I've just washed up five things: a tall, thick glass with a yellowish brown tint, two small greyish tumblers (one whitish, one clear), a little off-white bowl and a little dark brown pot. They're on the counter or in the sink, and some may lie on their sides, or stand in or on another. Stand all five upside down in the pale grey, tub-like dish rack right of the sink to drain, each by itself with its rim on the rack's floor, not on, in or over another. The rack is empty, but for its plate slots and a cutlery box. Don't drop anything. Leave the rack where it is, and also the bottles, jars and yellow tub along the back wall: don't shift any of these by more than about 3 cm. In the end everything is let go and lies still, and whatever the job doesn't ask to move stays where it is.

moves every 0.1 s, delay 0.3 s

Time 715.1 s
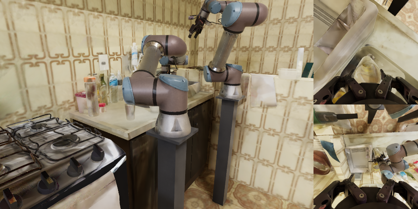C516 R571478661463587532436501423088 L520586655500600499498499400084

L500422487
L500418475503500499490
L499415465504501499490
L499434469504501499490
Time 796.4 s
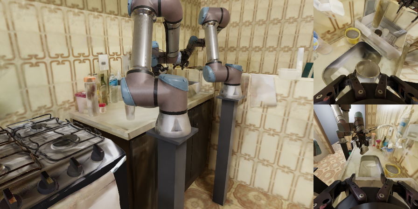C516 R546540682451557435420501560084 L506558620514587547598482505066

R487459457476501518500 L513430499528484489490
R487459457476501518500 L513430499529484489490
R487459457476501518500 L512430499529484489490
R487459456476500519500 L512430499529485489490
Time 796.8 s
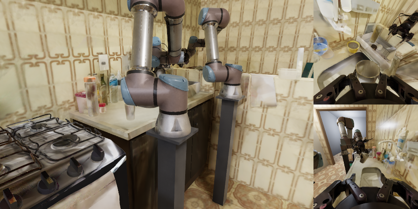C516 R543530672444536425420501560084 L509542620514572568595471511066

R487459456476500519500 L512430499529485489490
R487459456475500519500 L512430499528485489490
R486459456475500518500 L512430499528485489490
R486460456475500518500 L511430499528485489490
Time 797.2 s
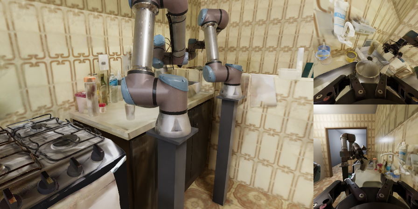C516 R540520661441511420420500560084 L512526620509553584590460516066

R486460456475500518500 L511430499528485489490
R487460456475500518500 L511430499529485489490
R487460457475501518500 L510431499529484488490
R487461458476501518500 L510433499528485489490
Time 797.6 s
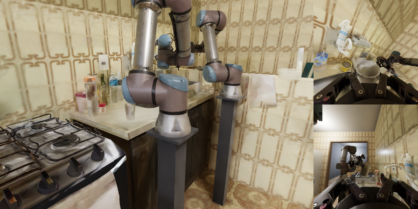C516 R537511650441486420419500559084 L515510620501532595584449516066

R488462459477501517500 L510435499527485489490
R490468466480500515500 L508446499522488491490
R492474473484500512500 L507456499518490492490
R494482483489500508500 L505471499512494495490
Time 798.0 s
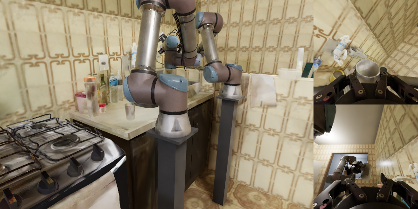C516 R534501639446461426419500559084 L517493620490509599577438513066

R496489490493500505500 L504482500507496497490
R498494495496500502500 L503490500504498498490
R499497498 L502495500
L501497501
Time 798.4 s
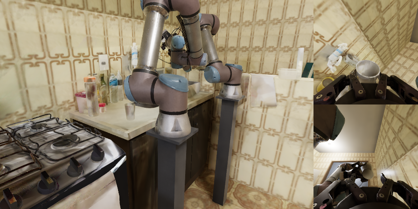C516 R532495632451445432419499559084 L519482620482494598572431509066

L501498501
L501498501
hold
hold
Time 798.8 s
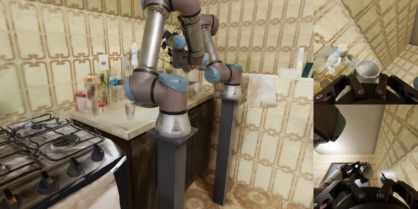C516 R531494631452443433419500559084 L519481620480492598571430509066

hold
hold
hold
R497497496
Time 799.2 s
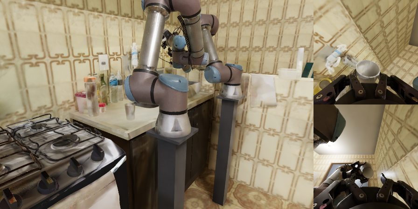C516 R531493631452443434419500559084 L519480620480491598571430508066

R494494492501500500500
R488487485502499500500
R483481478503498500500
R480477473503498500500
R479475471
R480476472
R482478474
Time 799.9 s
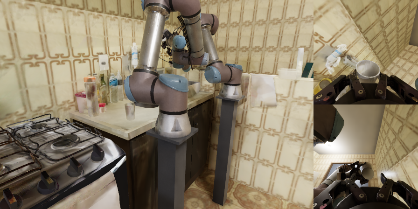C516 R529491628452444433419500559084 L519480620480492598571430508066

R486483480
R490488485
R494492490500500500460
R497495494500500500460
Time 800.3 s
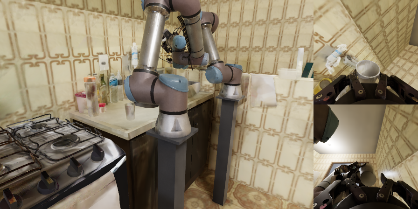C516 R524486621453444432418499558084 L519480620480492598571430508066

R498497496500500501460
R499498498
R500499498500500500460
R500499499500500500460
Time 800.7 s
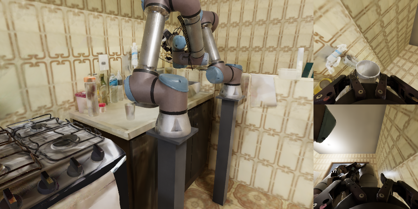C516 R522484619453444432418499558079 L519480620480492598571430508066

R500499499501500500460
R500499499501500500460
R500499499501500500460
hold
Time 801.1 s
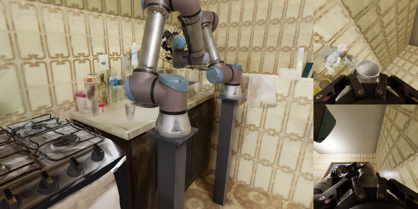C516 R522483618453444432418499558057 L519480620480491598571430508066

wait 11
L501501500500500500522
L501501500500500500522
L501501500500500500522
L500501500500500500522
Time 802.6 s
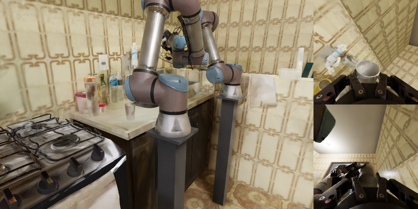C516 R522483618452445432418499558057 L519480620480491598571430508066

L500502501500500500519
L500502501
L501502501
hold
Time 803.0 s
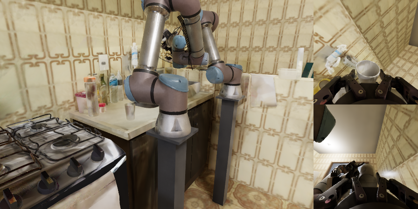C516 R522483618453445432418499558057 L519480620480491598571430508085

hold
hold
hold
hold
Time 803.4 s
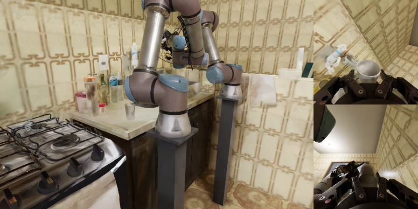C516 R522483618453445431418498558057 L519480620480491598571430508087

hold
L501500494
L502500488
L502501488
L502500483
L502500481
L503501479
L504501477
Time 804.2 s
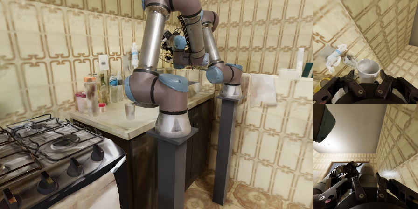C516 R522483618453445431418498558057 L520481618480491598571430508087

L503501479
L504500478
L504500478
L504500476
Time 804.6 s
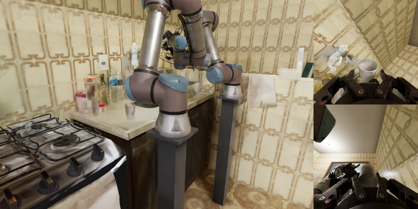C516 R522483618453445431418498558057 L521481614480491598571430508087

L504500476
L504499475
L504499475
L503499480
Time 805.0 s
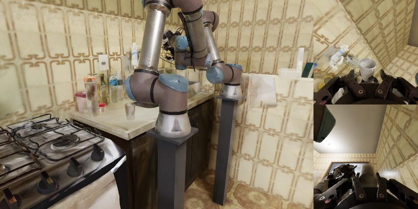C516 R522483618453445431418498558057 L522481609480491598571430508087

L503499480
L503499480
L503499479
L503499479
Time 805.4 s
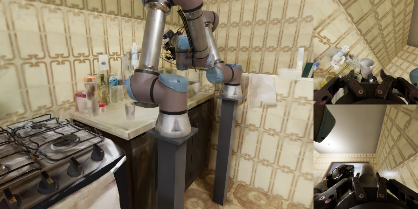C516 R522483618453445431418498558057 L523481603480491598571430508087

L503499479
L503499481
L503499482
L502499484
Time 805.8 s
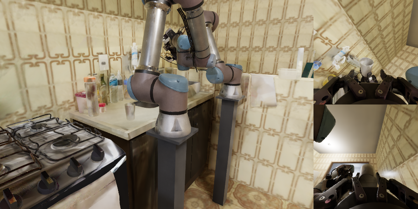C516 R522483618453445431418498558057 L524481599480491598571430508087

L502499485
L502499487
L501499488
L501499491
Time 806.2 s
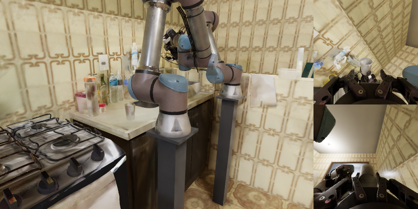C516 R522483618453445431418498558057 L525481594480491598571430508087

L501500492
L501500492
L500500492
L500499493
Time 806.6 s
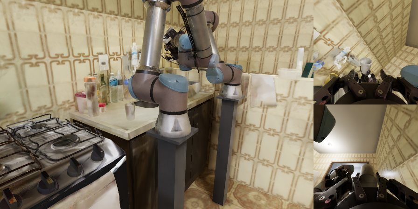C516 R522483618453445431418498558057 L525481592480491598571430508087

L500499493
L500499494
L500499494
L500499494
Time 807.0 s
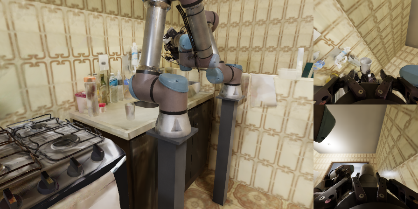C516 R522483618453445431418498558057 L526481590480491598571430508087

L500499494
L500500495
L500500495
L500500495
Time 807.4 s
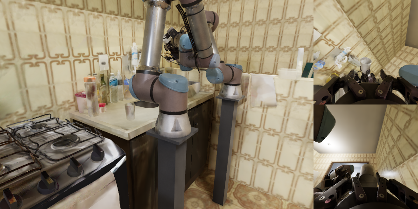C516 R522483618453445431418498558057 L526481589480491598571430508087

L500499495
L500499495
L500499495
L500499495
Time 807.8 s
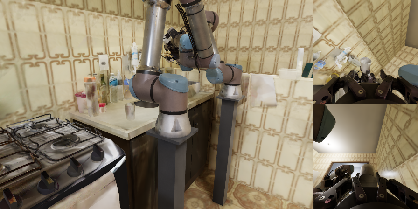C516 R522483618453445431418498558057 L526481588480491598571430508087

L500500496
L500500497
L500500497
hold
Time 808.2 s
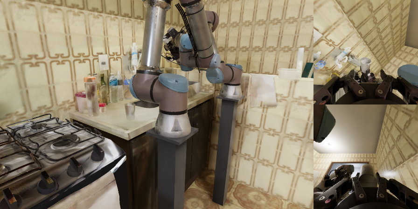C516 R522483618453445431418498558057 L526481587480491598571430508087

hold
hold
hold
hold
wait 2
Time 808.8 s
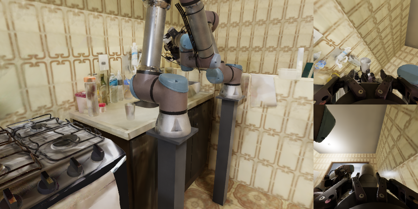C516 R522483618453445431418498558057 L526481586480491598571430508087

R499501501
R495502502501503499490
R488505505502505497490
R479508510504509495490
R471512515506512493490
R464516520509516491490
R458521525512519488490
R453527531515521486490
R451534537517523483490
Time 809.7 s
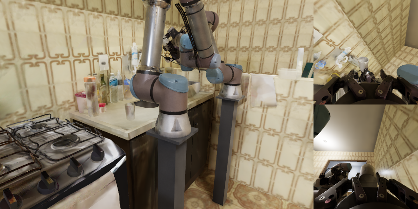C516 R519484619448448433421499562057 L526481586480491598571430508087

R450540543520524481490
R453547548522525479490
R457554553525524476490
R464560558527523474490
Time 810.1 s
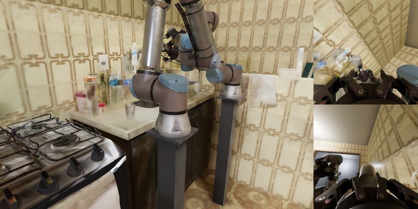C516 R507491627430463438434500575057 L526481586480491598571430508087

R473565561529521471490
R484569565530519469490
R495572567532517467490
R509574567532514464490
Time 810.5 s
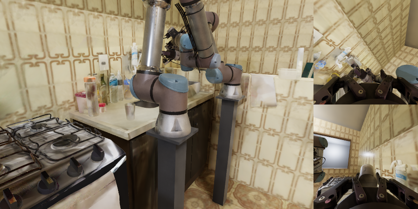C516 R496503638414489450450495586057 L526481586480491598571430508087

R522573566532510463490
R536570565531507461490
R548566564530503460490
R560560561529500459490
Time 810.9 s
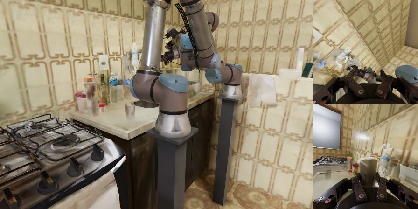C516 R493520654410524465461484590057 L526481586480491598571430508087

R570553557527497459490
R578545553525494459490
R584536549522492459490
R588528544520490460490
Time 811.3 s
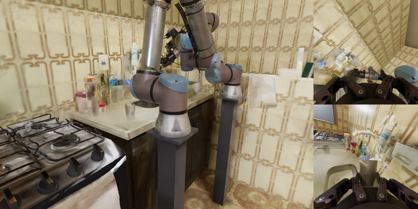C516 R503537669422560480458474587057 L526481586480491598571430508087

R589519540517489461490
R588511536514488463490
R585504532512488465490
R580498528510488468490
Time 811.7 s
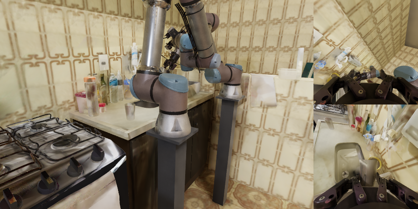C516 R522546681448585491444475579057 L526481586480491598571430508087

R573494524508488471490
R565491520506489475490
R555490516504491479490
R544490513503493483490
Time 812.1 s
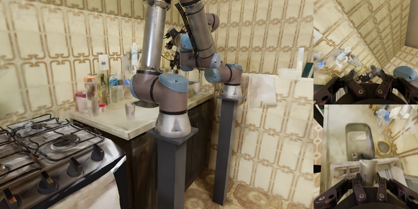C516 R542548689476597497430485570057 L526481586480491598571430508087

R532492509502495488490
R520495506501496492490
R512497504500498495490
R506498503
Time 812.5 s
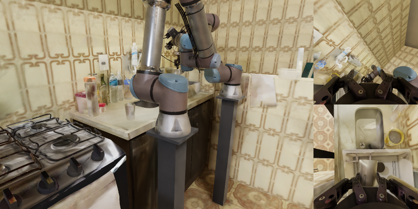C516 R556546693495600500423496564057 L526481586480491598571430508087

R503499502
R502499501
hold
hold
